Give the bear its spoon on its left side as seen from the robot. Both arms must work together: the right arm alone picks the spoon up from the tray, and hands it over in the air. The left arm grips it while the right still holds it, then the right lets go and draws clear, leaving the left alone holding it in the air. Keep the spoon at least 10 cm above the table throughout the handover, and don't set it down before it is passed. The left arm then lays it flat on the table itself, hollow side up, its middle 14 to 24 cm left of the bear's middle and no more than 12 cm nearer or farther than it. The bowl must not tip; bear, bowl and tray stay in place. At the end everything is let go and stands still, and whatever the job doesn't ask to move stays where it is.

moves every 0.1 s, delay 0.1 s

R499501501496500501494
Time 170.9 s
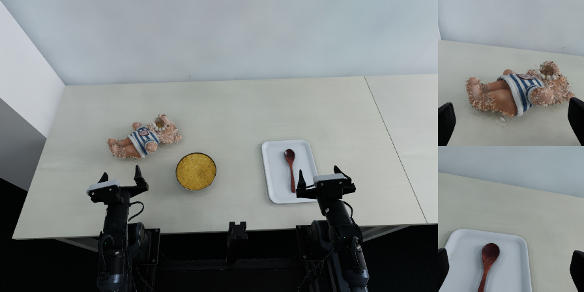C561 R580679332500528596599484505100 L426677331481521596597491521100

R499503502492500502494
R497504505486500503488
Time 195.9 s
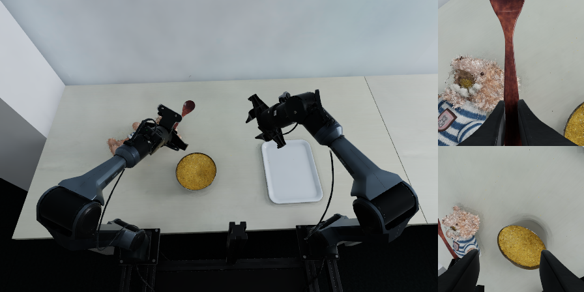C561 R529659357462589527551544426049 L459684371507576565588526460013

L459500504500487500490
L458500502501487500490
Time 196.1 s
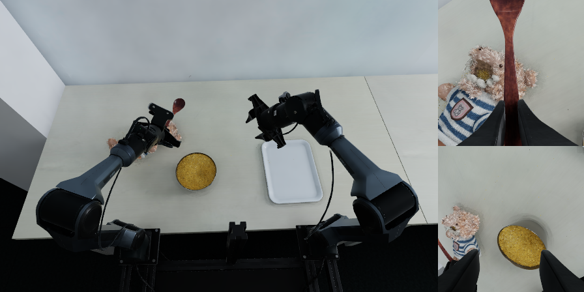C561 R529659357462589527551544426049 L451684372502575566591526467013

L457501500501487500490
L458501500501487500490
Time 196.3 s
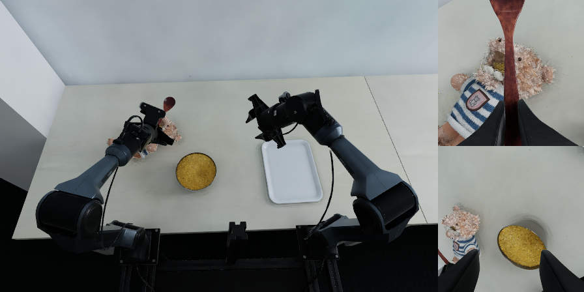C561 R529659357462589527551544426049 L445684372497575566593526474013

L457502498501487500490
L457502497501487500490
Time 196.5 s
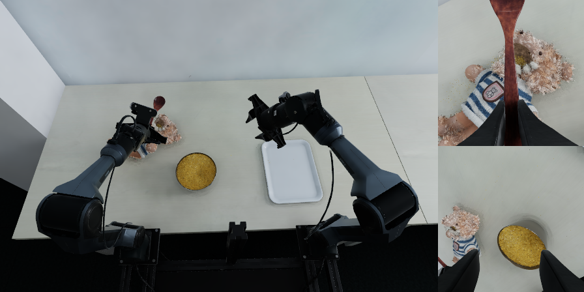C561 R529659357462589527551544426049 L437684373492575566595526482013

L458502495501487500490
L458503493500487500490
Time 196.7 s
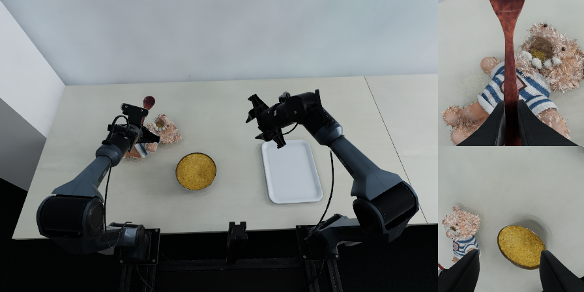C561 R529659357462589527551544426049 L430684372487574566596526490013

L458504492500487500490
L459504491501487500490
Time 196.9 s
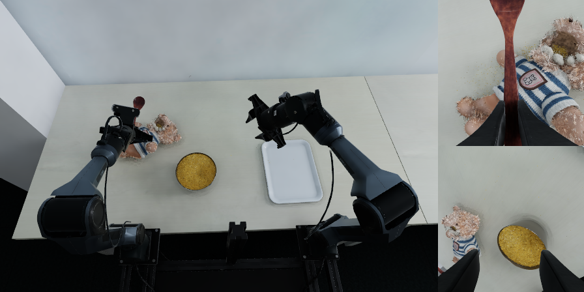C561 R529659357462589527551544426049 L423684371481574565596527498013

L460506488501487499490
L460508487501487499490
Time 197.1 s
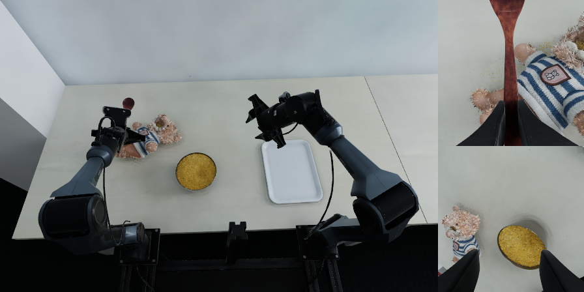C561 R529659357462589527551544426049 L416685370476574563596526505013

L461508486500487499490
L462510485500488499490
